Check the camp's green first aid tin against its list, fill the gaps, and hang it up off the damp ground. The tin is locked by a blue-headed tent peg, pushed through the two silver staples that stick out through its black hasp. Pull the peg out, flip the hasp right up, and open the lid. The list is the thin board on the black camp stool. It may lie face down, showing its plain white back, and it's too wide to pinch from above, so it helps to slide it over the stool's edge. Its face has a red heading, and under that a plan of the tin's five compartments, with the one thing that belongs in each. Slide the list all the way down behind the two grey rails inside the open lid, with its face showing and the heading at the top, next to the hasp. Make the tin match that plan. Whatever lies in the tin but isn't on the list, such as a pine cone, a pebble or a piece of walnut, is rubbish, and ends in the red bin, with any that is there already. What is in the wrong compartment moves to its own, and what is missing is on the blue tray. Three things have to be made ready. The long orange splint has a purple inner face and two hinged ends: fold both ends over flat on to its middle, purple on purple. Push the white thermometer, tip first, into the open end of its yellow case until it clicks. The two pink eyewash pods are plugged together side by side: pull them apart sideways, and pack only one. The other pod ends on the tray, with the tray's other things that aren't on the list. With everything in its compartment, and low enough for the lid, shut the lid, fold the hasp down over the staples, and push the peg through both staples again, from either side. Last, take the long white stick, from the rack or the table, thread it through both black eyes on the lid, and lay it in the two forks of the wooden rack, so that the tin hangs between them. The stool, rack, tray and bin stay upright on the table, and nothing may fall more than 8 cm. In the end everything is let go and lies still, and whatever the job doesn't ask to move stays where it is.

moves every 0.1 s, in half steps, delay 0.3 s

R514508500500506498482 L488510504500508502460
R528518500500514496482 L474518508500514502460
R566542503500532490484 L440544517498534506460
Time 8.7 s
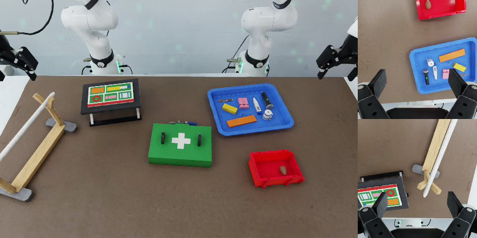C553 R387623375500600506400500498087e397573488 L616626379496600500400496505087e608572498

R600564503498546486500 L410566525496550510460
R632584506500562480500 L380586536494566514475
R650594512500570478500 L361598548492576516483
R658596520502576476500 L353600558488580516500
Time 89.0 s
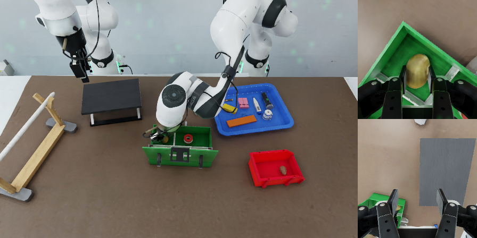C553 R424641399502600497482503598059e401571518 L487710381488597520584499555032e567607455

hold
hold
hold
hold
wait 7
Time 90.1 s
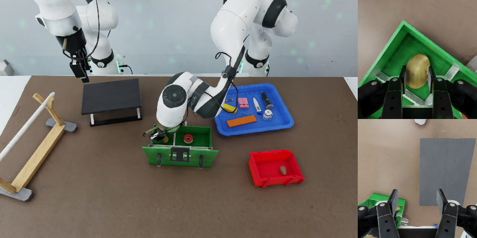C553 R424641399502600498482503598059e401571518 L487710381488597520584500555032e567607455

hold
hold
R512508498502496498500 L502490500
R524516494502490498500 L502478498
R556536489502476496500 L506452490
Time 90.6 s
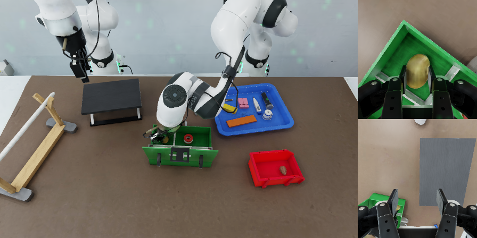C553 R424641399502600498482503598059e401571518 L487711381487597520584500555032e567607455

R584552481502464494500 L510428486
R616572469500450492500 L524402480502490496490
R636588464500442490500 L536386474502482494490
R647596462500436488500 L562378467500456488490
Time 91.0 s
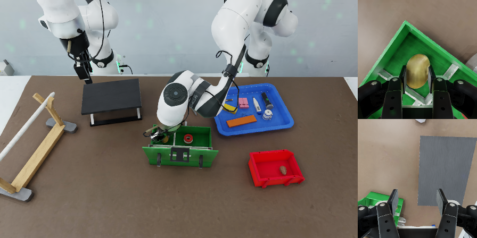C553 R427643399501600499477501597059e401571516 L487708380487597519584501555032e568605456

R649598462500434488500 L587380461498434484490
R649596460500434486500 L613386457498412480490
R649594460500434486500 L633394460496398478490
R651592458498434484500 L651416462496390480490
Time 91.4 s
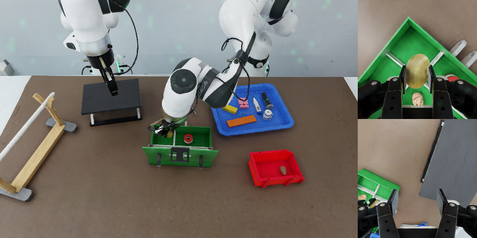C553 R445655395504600500451501587059e403571506 L492692376486598517577500564032e572600459

R653592458498434484500 L660436464496388482490
R653592458498434484500 L669464460494386484490
R653592460496434484500 L673484454492386486490
R653592458496434486500 L675498450490386488490
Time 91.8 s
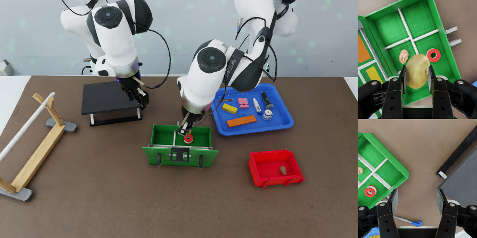C553 R466670391508600503426504567059e408573492 L510676368487599509537497593032e579591465

R653592456494434486500 L673504450490386490490
R641586458492438488500 L671508450488386494490
R629582456490444490500 L669508450488386498490
R598564463490456492500 L665522450488386500490
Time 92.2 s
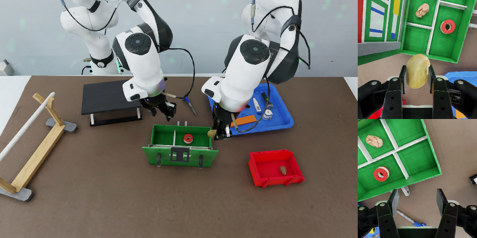C553 R488683387514599506409510540059e415579476 L536673360488599499479499598032e587584471

R574546469492464494500 L661534450488386504490
R544524477492476498500 L647552454488392504490
R522508482492484500500 L633566456488400506490
R510500490492490500500 L598578465490422506490
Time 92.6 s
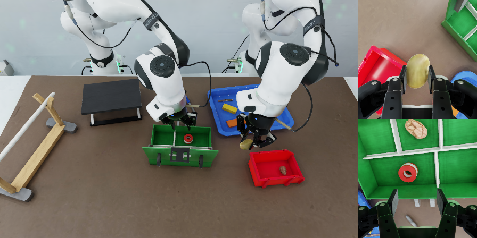C553 R506695383518598509403516517059e422588463 L562675351491599488428502570032e593581473

R504498496492490502500 L570586469492440504490
R504500498494492502500 L534592472494462502490
R502502500494492502500 L510596474496478500490
R504502500494494502500 L494588476498488498490
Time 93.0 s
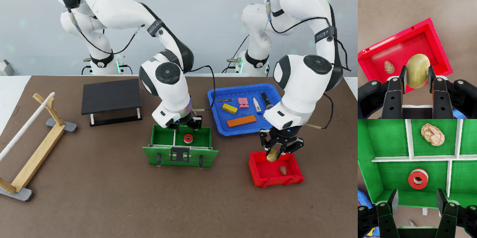C553 R510697380519598509402518512059e424591459 L583685347494598479404501529032e596581472

R502502500496496502500 L490576478500492498490
L488556478
L490540478
R496502498 L490526478
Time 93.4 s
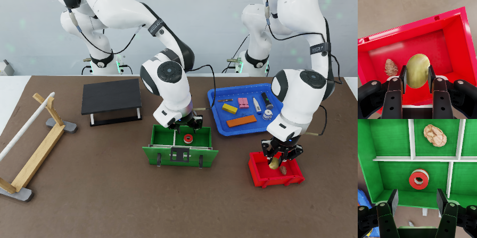C553 R510697380518598508402518509059e424591460 L587699346496597477402500518032e595584468

R496502498 L490516478
R496502498 L490510480
R496502500 L490506480
L490504480
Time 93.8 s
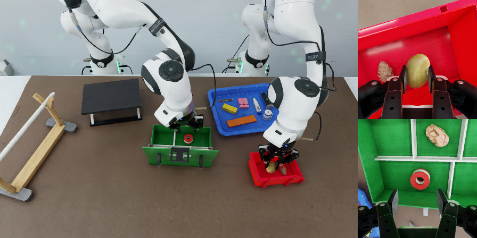C553 R510697380518598508402517508059e424591460 L587705346496597478401500517032e593586465

L490504480
L490504480
L492504480
L494504480
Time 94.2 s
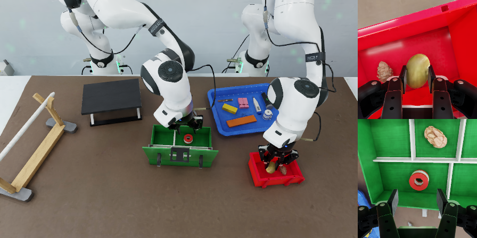C553 R510697380518598507402517508059e424591460 L587706346496597478401500517032e593587464

L496502484
L498502488
L500500496
hold
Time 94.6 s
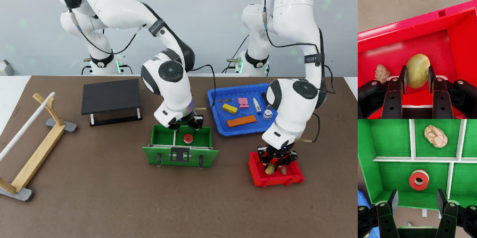C553 R510697380518598507402517508059e424591460 L586706344496597477401500516032e593587463

L500496504
L502496506
L502496506
L502498506
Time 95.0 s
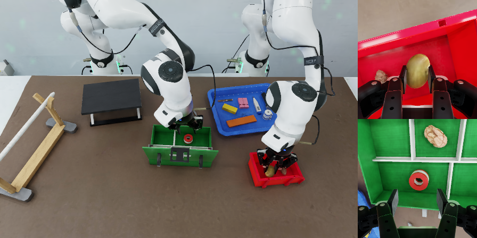C553 R510697380518598507402517508059e424591460 L586707343497597477401501516032e592588462

L502498506
L502498506
L502496506
L502496506
L502496504
L502496504
L502496504
L502496504
L502498504
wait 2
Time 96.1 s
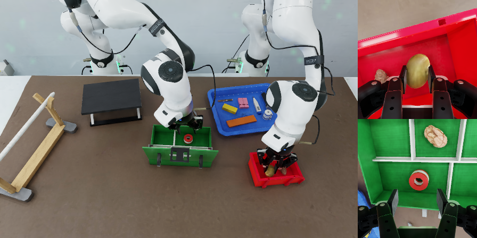C553 R510697380518598507402517508059e424591460 L586706343497597477401500516032e592588462

hold
hold
R500500500492500504500 L500502504500502500514
R502502500486500510500 L500502502500500500511
R502506502472500522500 L500476502498500500511
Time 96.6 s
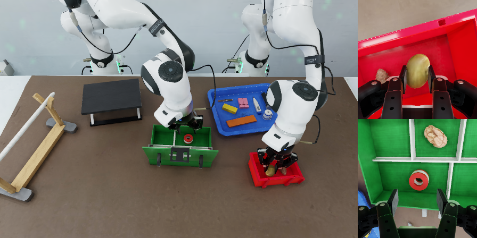C553 R510697380518598507402517508059e424591460 L586706343497597477401500516032e592588462

R504508506462502532500 L498452500498500500505
R508518508464504530500 L498412502
R508528510470504526500 L498382504
R500542504480504516500 L498380502
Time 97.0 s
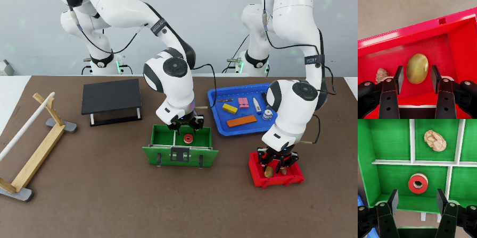C553 R510698379512599499401512505059e426590461 L586705343497597477401501516043e593587463

R494554494488504508500 L496390498
R492552490494504504500 L496432496
R494548486 L494470492
R502538486 L492496488
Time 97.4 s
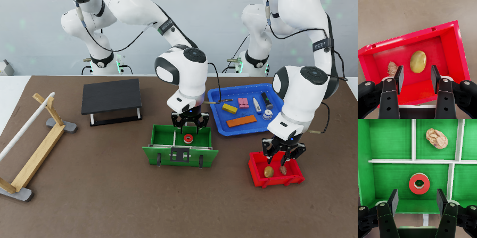C553 R512702382500599485400501504059e430590465 L586690344497597476401501516043e595583469

R508532488 L492508486
R510524488 L492508486
R510520488 L494508484
R510518488 L498506484
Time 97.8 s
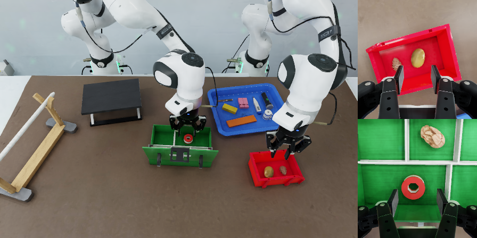C553 R510706382499599484400500504059e431590465 L587683345496597476401500516043e597581473

R510516488 L500502486
R510516488 L500500490
R510514490 L500498496
R510510490
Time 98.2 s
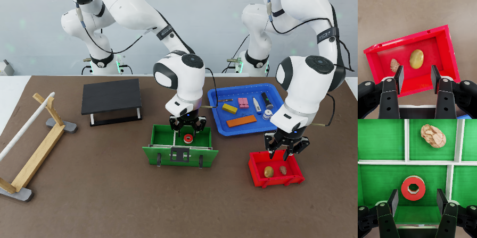C553 R510707382499599484400500504059e431591464 L586684344497597476401501516043e596581472

R508504490
R506500492 L500498504
R502498496 L500498504
hold
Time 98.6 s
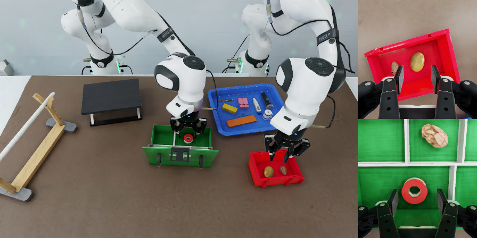C553 R510709381499599483400500505059e432592464 L586684343497597476401501516043e596582471

R498496502
R496498504
R496498504
R496498504
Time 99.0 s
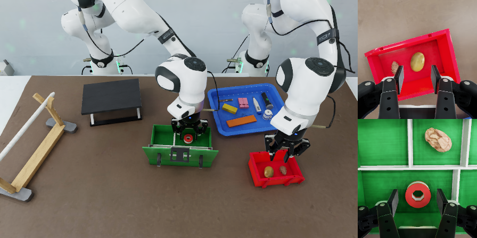C553 R511709380499598483400500506059e432593463 L586684343497597476401501516043e596582471

R496498504
R496498504
R496498504
R496498502
R496498502
R498498502
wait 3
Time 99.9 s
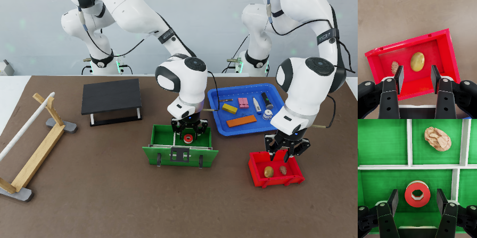C553 R511710380499599483400500506059e432593463 L586684343497597476401501516043e596582471

L500502502
L500502502
R498498502500500500460 L500502502
R498498502500500500460
R498498502500500500460
R498498502500500500460
